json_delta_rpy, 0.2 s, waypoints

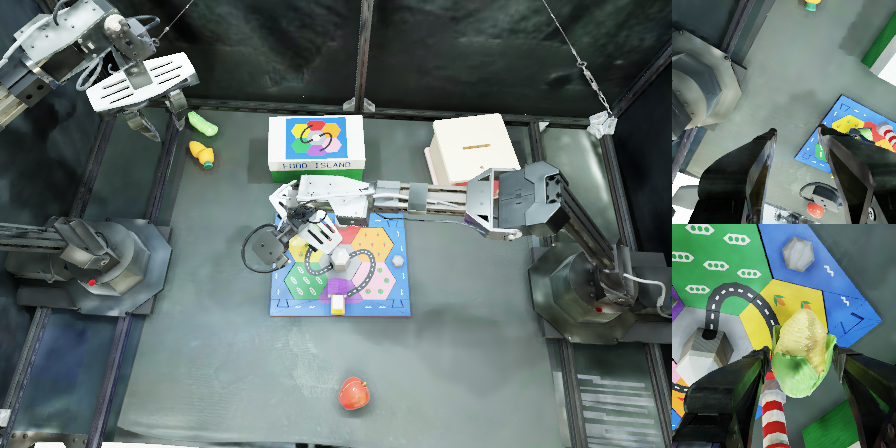R 83 90 57, 9 10 -99, 65 75 13, 47. L 158 314 281, 0 0 -100, 55 -83 0, 32. Camera -271 19 890, 41 1 -91, 5 -100 1

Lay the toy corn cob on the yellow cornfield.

{"right": {"position": {"x": -4.0, "y": 0.1, "z": -14.4}, "rotation": {"roll": -0.5, "pitch": 0.0, "yaw": 0.8}, "grip": 0.73}, "left": {"position": {"x": -0.4, "y": 0.1, "z": 0.0}, "rotation": {"roll": 0.0, "pitch": 0.0, "yaw": -0.1}, "grip": 0.54}}
